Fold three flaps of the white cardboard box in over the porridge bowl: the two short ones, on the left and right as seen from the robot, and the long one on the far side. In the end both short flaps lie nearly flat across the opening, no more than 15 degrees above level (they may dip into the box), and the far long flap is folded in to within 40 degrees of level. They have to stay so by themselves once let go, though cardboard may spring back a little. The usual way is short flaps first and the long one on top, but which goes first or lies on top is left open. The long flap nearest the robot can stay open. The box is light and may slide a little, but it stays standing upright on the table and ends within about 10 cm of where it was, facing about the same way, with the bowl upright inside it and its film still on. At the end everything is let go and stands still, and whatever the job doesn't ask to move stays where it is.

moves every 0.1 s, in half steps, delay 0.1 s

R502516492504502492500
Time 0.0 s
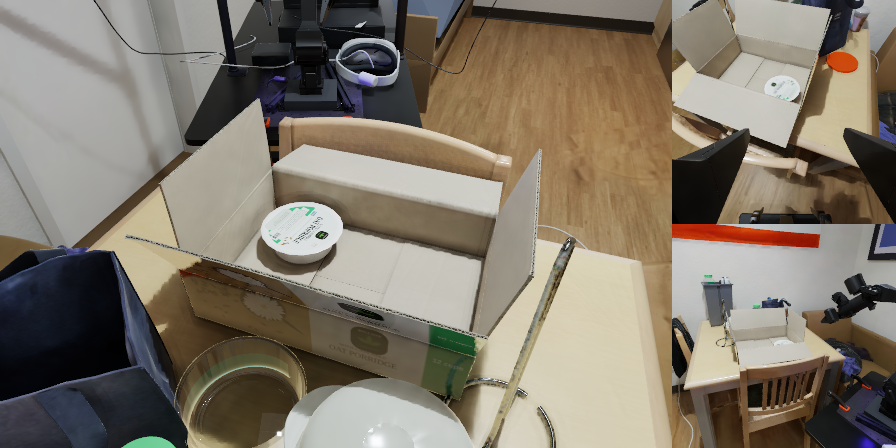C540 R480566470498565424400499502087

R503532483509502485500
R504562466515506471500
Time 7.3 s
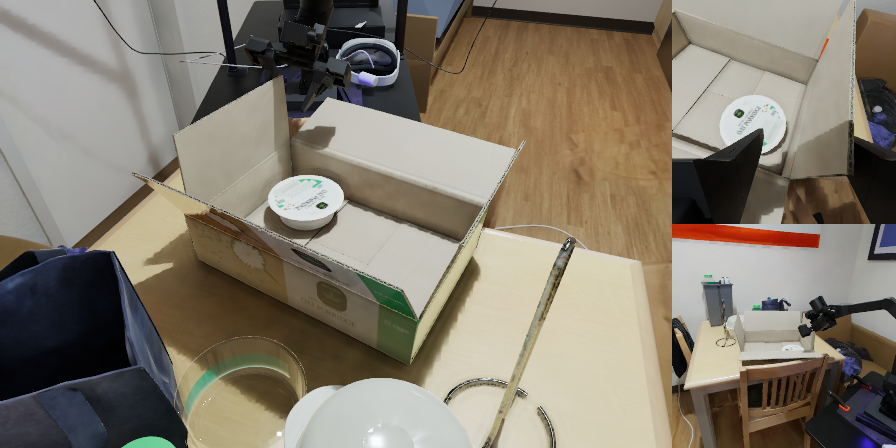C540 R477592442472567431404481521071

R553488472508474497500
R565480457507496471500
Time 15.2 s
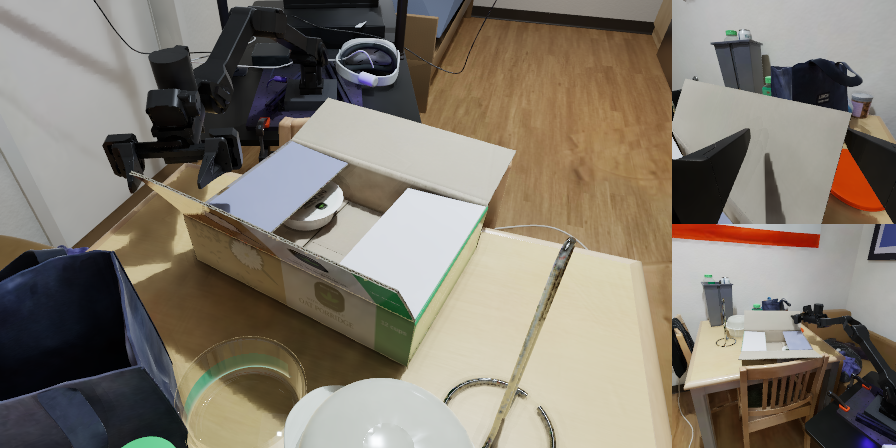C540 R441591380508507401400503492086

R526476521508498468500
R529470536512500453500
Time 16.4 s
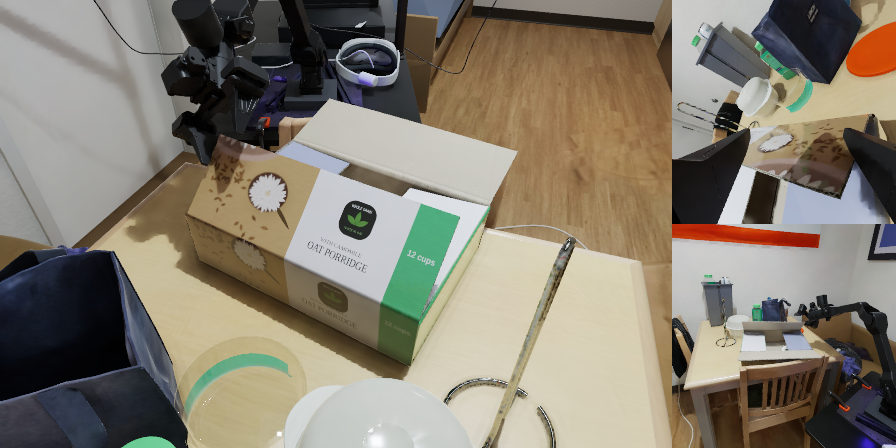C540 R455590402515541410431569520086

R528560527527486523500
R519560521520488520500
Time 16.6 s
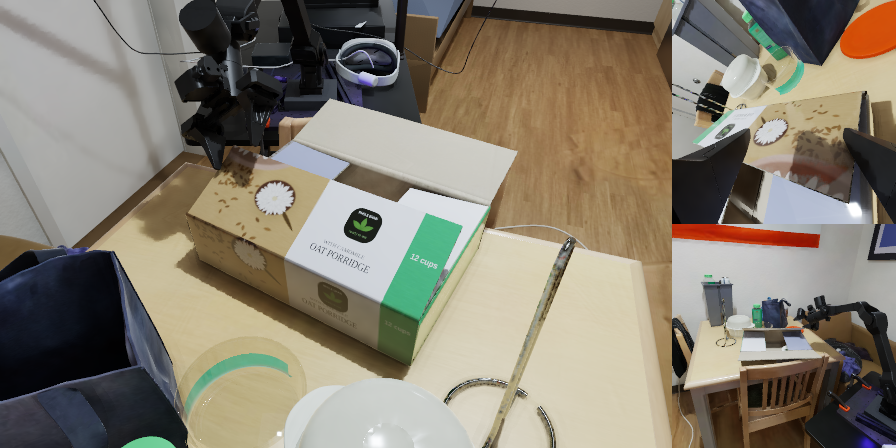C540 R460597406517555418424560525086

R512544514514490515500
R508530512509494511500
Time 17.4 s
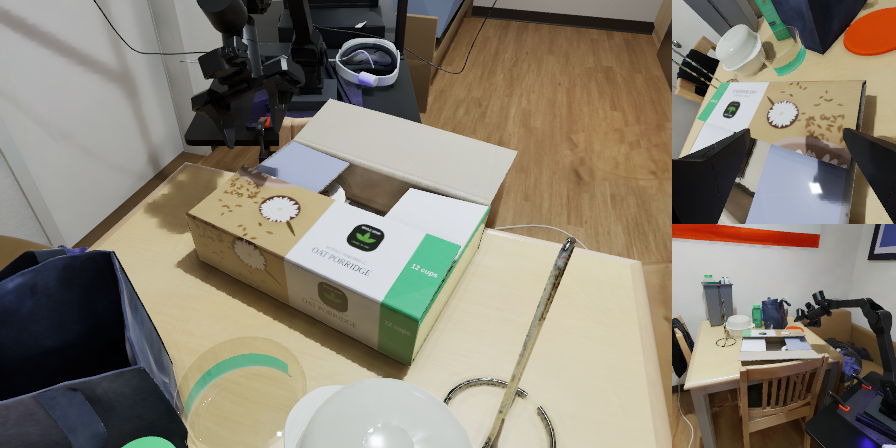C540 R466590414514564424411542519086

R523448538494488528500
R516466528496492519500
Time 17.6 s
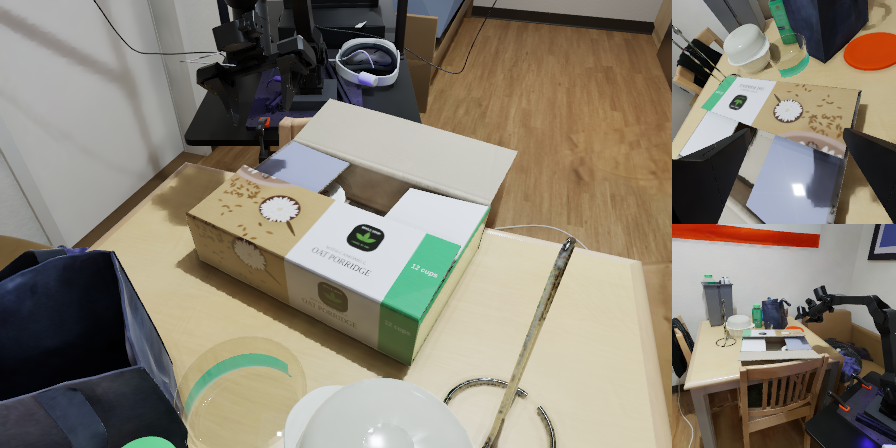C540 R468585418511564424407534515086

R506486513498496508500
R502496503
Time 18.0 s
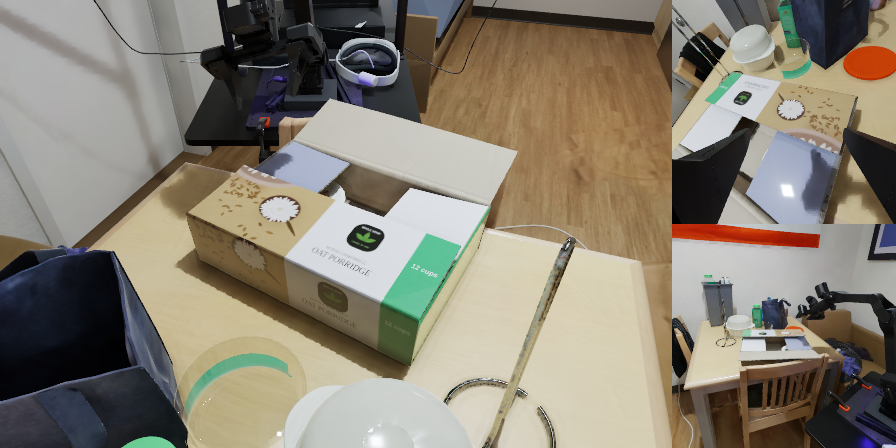C540 R470580421510563423404526510086

hold
hold
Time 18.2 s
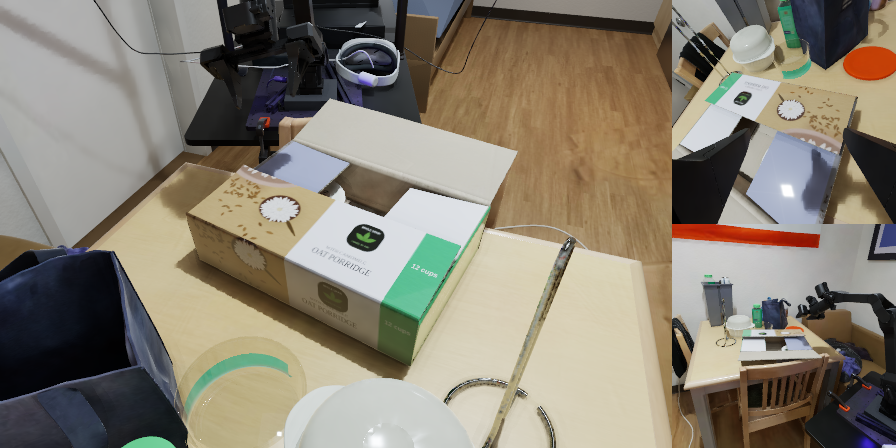C540 R470580421510563423404526510086

hold
hold
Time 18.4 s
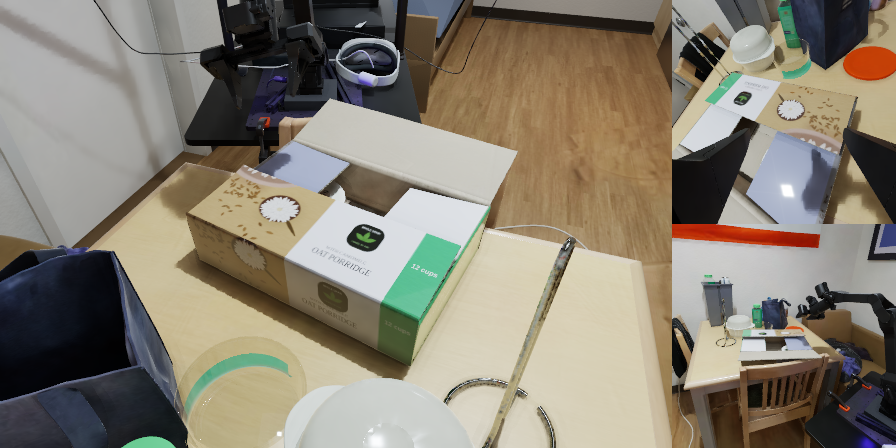C540 R470580421510563423404526510086

hold
hold
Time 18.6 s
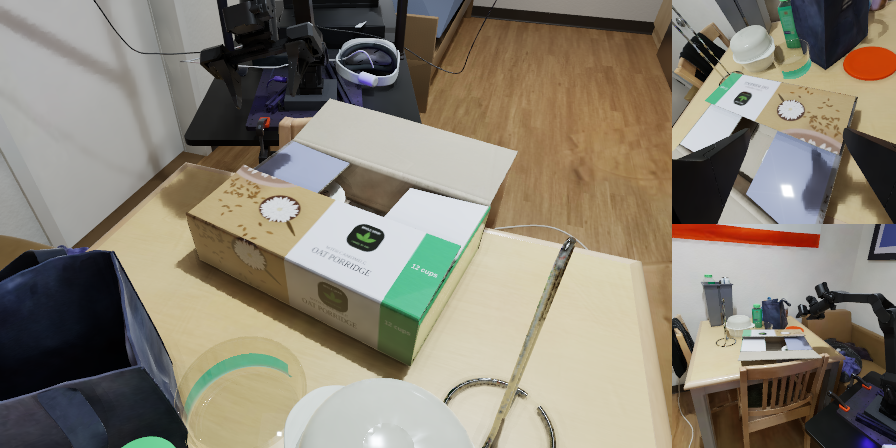C540 R470580421510563423404526510086

hold
hold
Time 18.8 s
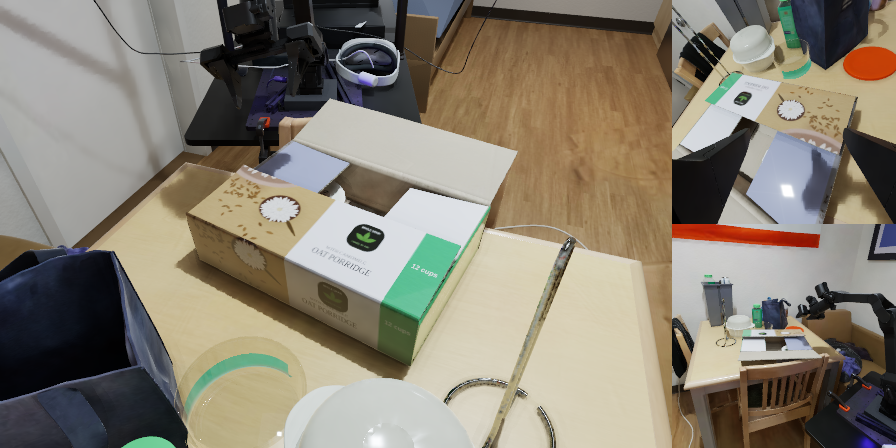C540 R470580421510563423404526510086

hold
hold
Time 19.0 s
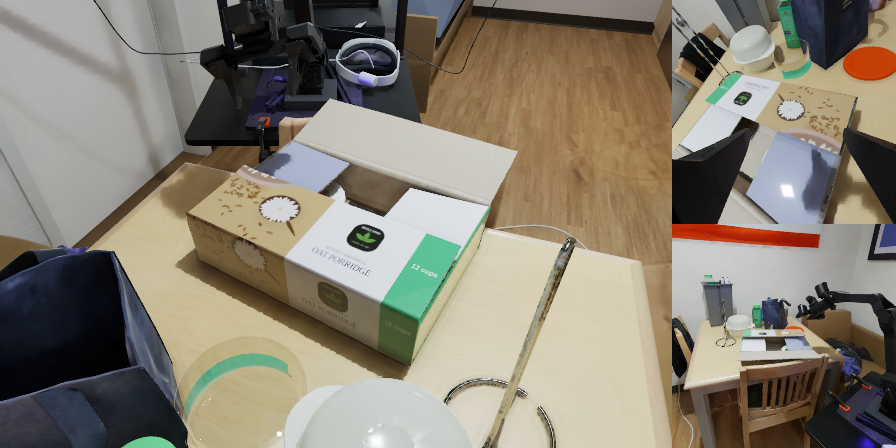C540 R470580421510563423404526510086

hold
hold
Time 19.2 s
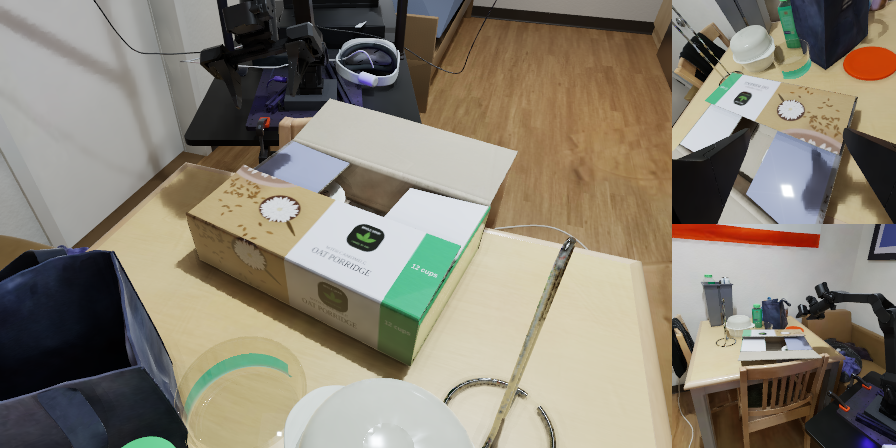C540 R470580421510563423404526510086

done
